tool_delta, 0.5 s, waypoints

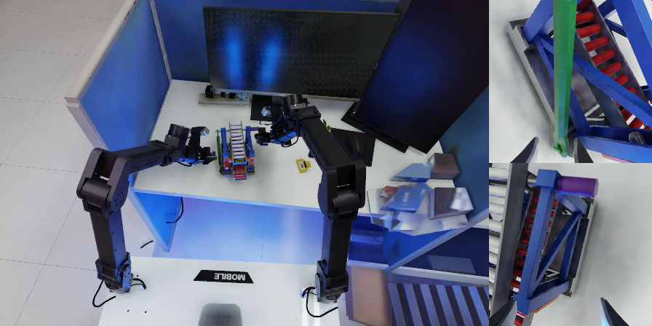R 94 790 619, -46 83 31, 88 36 32, 53. L -97 872 607, 64 68 36, 77 -53 -36, 22. Camera 946, 2 83 56, 100 -3 0

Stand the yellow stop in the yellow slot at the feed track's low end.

R475577502471496584516 L498502495498499502500
